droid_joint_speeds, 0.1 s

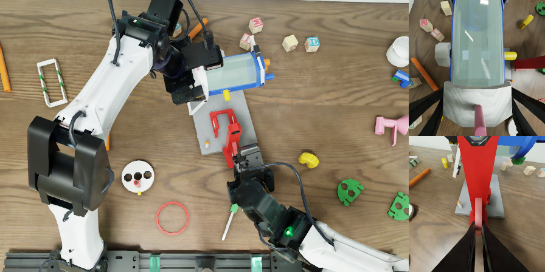R joints 53 66 12 16 30 20, 237 -74 84, 81 25 -53, 31 -95 3, 10. L joints -20 117 103 -58 26 54, 410 27 155, 11 -50 -86, -97 -22 1, 94. Camera 40 33 856, 32 -3 -95, 0 -100 4

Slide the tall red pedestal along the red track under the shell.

[-0.01, 0.24, -0.06, 0.39, -0.01, 0.00, 1.00, 0.00, 0.00, 0.00, 0.00, 0.00, 0.00, 0.47]
